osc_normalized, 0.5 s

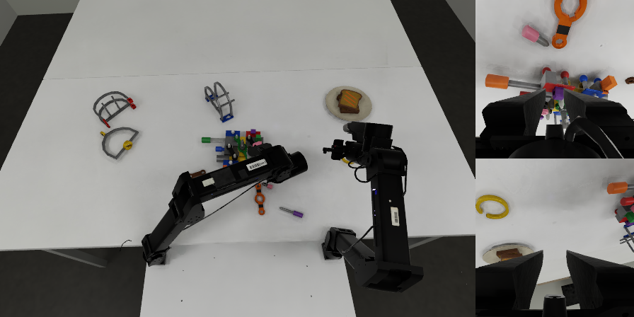R 271 -307 160, 64 17 -75, 1 98 22, 29. L 249 -58 75, 50 20 -84, -28 96 6, 25. Camera -170 9 908, 49 0 -87, -3 -100 -2

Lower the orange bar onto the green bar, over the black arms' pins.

[0.000, 0.000, 0.000, 0.000, 0.000, 0.000, 0.34, -0.404, -0.078, -0.119, 0.035, -0.219, -0.172, 0.43]
